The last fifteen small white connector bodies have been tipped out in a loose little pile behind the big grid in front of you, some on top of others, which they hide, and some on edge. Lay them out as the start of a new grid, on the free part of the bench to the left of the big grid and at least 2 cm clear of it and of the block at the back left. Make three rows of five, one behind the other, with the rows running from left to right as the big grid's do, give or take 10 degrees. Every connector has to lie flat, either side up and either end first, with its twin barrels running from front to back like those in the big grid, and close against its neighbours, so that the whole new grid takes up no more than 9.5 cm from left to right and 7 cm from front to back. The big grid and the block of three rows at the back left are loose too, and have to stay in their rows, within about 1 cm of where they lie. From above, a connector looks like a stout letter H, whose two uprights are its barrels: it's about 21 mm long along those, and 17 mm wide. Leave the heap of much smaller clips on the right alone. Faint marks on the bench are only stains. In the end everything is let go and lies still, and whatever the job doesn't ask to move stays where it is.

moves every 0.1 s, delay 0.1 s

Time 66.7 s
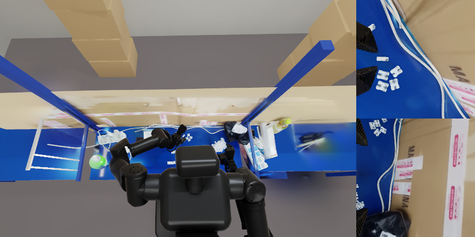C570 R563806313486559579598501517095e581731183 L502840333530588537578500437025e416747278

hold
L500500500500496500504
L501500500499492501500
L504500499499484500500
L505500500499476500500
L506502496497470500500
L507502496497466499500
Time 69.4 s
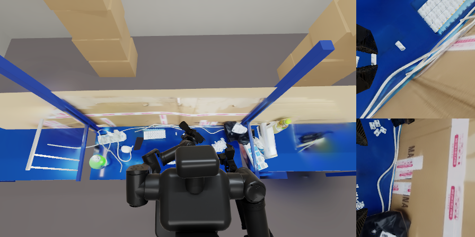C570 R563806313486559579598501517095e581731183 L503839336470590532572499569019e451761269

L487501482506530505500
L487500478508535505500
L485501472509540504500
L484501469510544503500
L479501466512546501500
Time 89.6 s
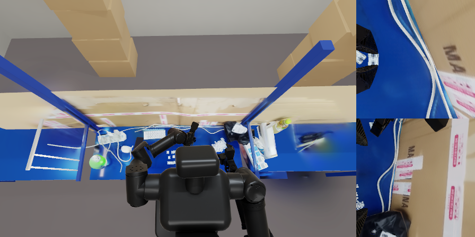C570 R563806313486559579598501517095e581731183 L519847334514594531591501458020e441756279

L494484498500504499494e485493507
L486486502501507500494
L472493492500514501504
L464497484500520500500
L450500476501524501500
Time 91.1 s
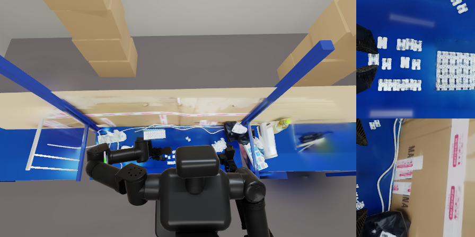C570 R563806313486559579598501517095e581731183 L470844294534594500503499400019e391725270

hold
hold
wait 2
L501504501
L503507500
L504508499
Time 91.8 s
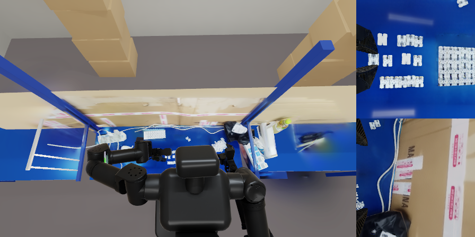C570 R563806313486559579598501517095e581731183 L470846294534594501502500400019e391726270

L504508499
L505505500
L508501499
L510500500
L512500500
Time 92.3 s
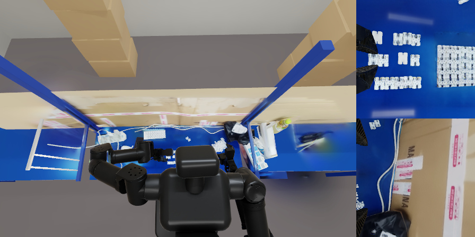C570 R563806313486559579598501517095e581731183 L473848294534594501502500400019e394729272

L513500500
L512500499
L510500499
L507499499
L504499498500501500514
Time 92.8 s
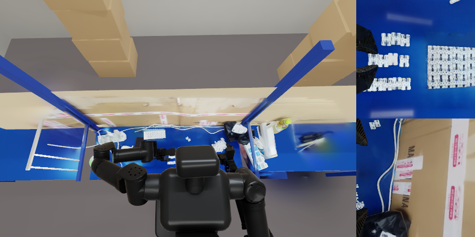C570 R563806313486559579598501517095e581731183 L477848294534594501502500400019e396730273

L503499499500501500505
L502492499
L501484500
L502480507500504501504
L502480515501509501500
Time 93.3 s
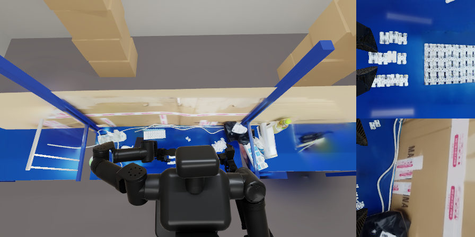C570 R563806313486559579598501517095e581731183 L477843293533594498500498400025e397729276

L513487530502518502500
L522495538501525503500
L536498549503530503500e541504546
L540500553503533504500e552503548
L548499550503534504500
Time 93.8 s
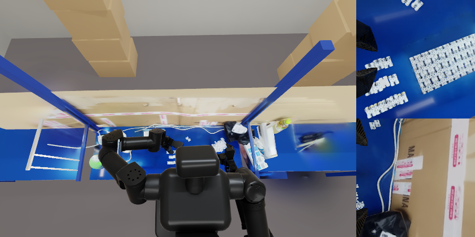C570 R563806313486559579598501517095e581731183 L491840311525596485454498411029e411728292

L547499551505535504500
L545499542505531503500
L539500534504527503500
L529501520503520502500
L520500511503513502500
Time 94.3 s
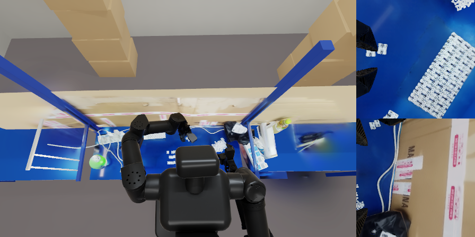C570 R563806313486559579598501517095e581731183 L513840328512598481415500447029e439728307

L508501504501506501500e511505499
L503500502e502505497
hold
hold
hold
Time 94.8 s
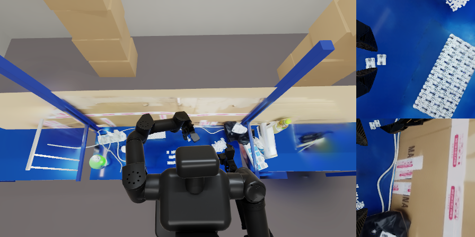C570 R563806313486559579598501517095e581731183 L515840329510598482412500452029e445729308

hold
L500506499
L501513497
L502519495
L502521494
L501514496
L501506497e501509494
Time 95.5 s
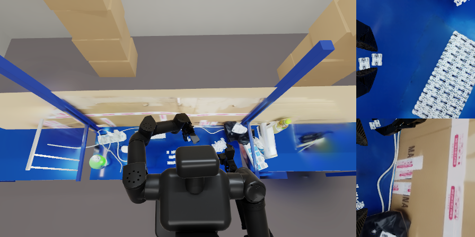C570 R563806313486559579598501517095e581731183 L515848328510598481413500451029e447732306

L501501499501500500484e498507495
L502500498500500500484
L501493499500500500487
L501486500500500500494
L491485501500495500494
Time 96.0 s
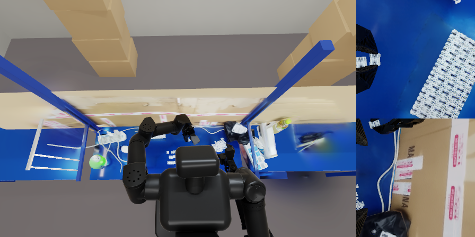C570 R563806313486559579598501517095e581731183 L515846327509598482412499452019e443733304

L483487501500491500494
L464493493500483500504e451505485
L454497486500475499500e438508475
L442501472499469499500
L440499467499467499500
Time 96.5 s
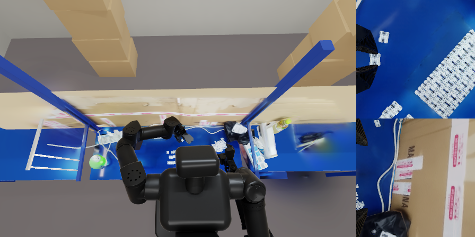C570 R563806313486559579598501517095e581731183 L495843324515598488436500423019e422733296

L440499463499466499500
L443499463499465500500
L455501464499469500500
L465503468500473500500e473504454
L482504476499480499500e486507466
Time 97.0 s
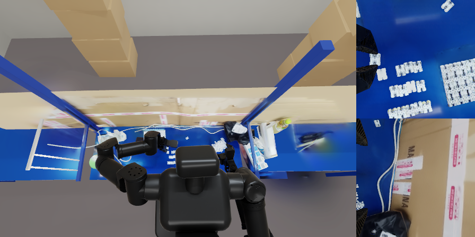C570 R563806313486559579598501517095e581731183 L469843308520598499490501400019e399733276

L494505481499486499500
L500502492500494500500
L500500496
hold
L500499502
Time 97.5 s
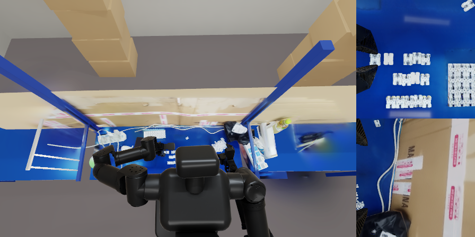C570 R563806313486559579598501517095e581731183 L467845303520598500502500400019e397735268

L500499502
L500498502
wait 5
L501503500
L501507499
L502509499
L502509498
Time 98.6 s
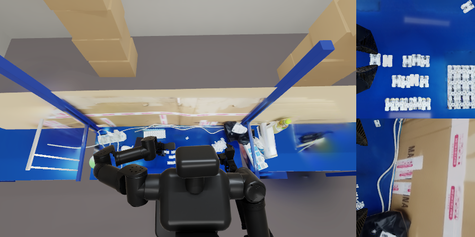C570 R563806313486559579598501517095e581731183 L467846304520598501502500400019e397736268

L504506499
L505503499
L507501499
L508501499
L509501500
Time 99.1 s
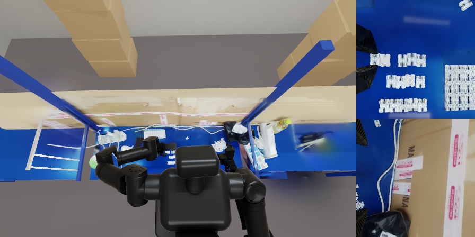C570 R563806313486559579598501517095e581731183 L470847303520598500502500400019e399738269

L509501500
L506501500
L504501500
L501501500500499500514
L500500500500499500505
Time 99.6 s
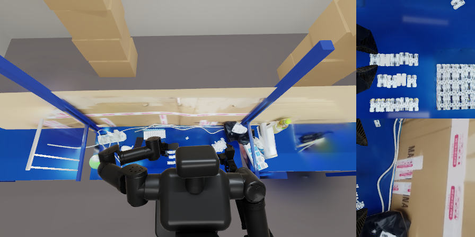C570 R563806313486559579598501517095e581731183 L474847303521598501502500400021e401739270

L499493500
L500485499
L501481508500506500504
L502480516500512501500
L516488532502522503500
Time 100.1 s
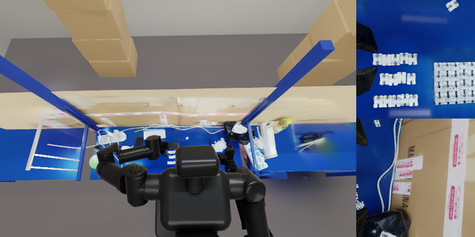C570 R563806313486559579598501517095e581731183 L473841305519598498495499400027e404737276

L532496542502531504500
L547499548503536505500
L553500552504538506500
L556499545505536505500
L553499538505533505500e562496531
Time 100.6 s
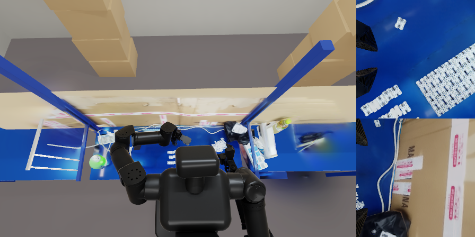C570 R563806313486559579598501517095e581731183 L498840326509599493436500423029e423733297

L540501521503525503500e547499517
L529501510502516502500
L510502504501507502500
L503500502
L497501501
